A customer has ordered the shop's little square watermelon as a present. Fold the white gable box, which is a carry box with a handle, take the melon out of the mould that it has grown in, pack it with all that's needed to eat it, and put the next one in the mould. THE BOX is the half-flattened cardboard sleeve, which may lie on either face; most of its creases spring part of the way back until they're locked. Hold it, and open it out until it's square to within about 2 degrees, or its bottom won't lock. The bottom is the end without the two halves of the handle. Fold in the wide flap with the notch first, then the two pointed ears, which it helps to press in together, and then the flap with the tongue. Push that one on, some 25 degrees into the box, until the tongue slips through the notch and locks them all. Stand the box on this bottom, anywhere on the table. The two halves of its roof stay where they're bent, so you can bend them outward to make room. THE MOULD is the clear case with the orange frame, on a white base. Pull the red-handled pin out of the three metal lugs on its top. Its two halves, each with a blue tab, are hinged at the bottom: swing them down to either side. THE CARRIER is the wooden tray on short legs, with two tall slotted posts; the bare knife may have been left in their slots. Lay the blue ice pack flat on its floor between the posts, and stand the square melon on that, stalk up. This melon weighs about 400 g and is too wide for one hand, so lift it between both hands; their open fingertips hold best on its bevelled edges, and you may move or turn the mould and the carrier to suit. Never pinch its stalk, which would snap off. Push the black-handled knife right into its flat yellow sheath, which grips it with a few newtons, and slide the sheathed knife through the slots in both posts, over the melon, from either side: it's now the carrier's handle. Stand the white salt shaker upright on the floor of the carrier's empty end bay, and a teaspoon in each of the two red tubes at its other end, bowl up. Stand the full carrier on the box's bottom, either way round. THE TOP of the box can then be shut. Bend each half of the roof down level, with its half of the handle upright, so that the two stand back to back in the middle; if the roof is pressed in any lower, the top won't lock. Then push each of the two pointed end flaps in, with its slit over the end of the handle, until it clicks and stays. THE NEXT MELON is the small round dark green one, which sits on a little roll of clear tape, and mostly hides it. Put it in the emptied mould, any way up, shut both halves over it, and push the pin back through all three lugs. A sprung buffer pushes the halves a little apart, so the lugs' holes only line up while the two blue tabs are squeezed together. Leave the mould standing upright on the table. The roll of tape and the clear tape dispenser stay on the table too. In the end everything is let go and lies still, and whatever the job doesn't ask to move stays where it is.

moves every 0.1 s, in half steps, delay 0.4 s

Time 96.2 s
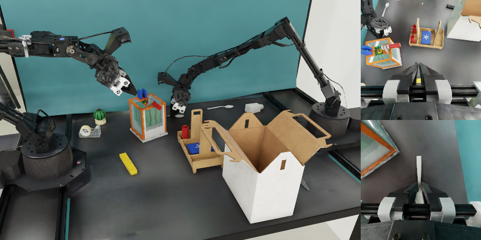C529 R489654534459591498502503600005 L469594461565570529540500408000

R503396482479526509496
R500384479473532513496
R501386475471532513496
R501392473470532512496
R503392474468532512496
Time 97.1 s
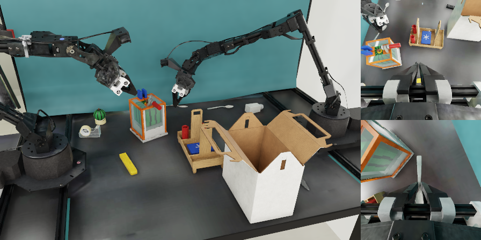C529 R493638527458590486526526593005 L469594461565570529540500408000

R506428473465528505496
R506438473464528502496
R506448473465526498496
R506456473466526497496
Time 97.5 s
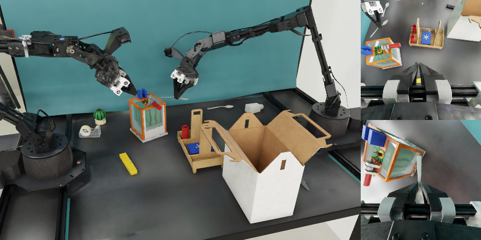C529 R496627520454585475545547576005 L469594461565570529540500408000

R506464473464524494496
R506466473464522494496
R507466475465522492496
R507470475463522490496
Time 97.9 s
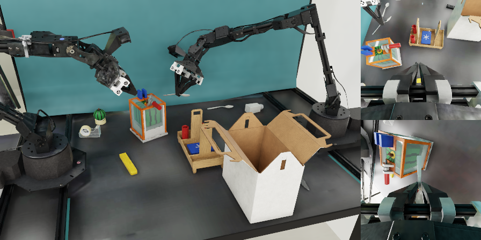C529 R497623515453581465557558558005 L469594461565570529540500408000

R505470474463522490496
R506474473464522488496
R505478474465522486496
R505480474465520486496
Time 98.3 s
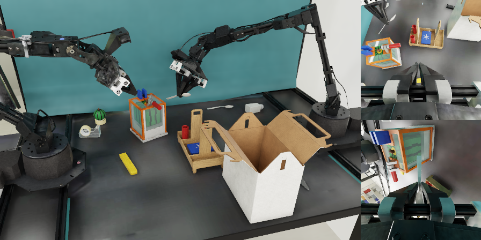C529 R499622509454576455569563535005 L469594461565570529540500408000

R505484474465520484496
R506486473463520483496
R508490473462518481496
R508490473462518481496
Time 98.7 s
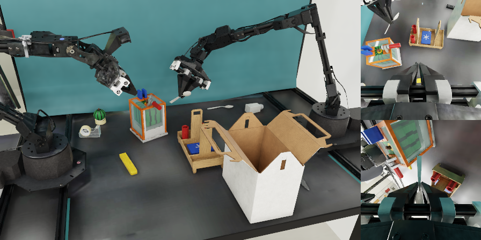C529 R501621503455570445579560511005 L469594461565570529540500408000

R506492473462518479496
R505490474464516480496
R506490473463516477496
R508492473463516477496
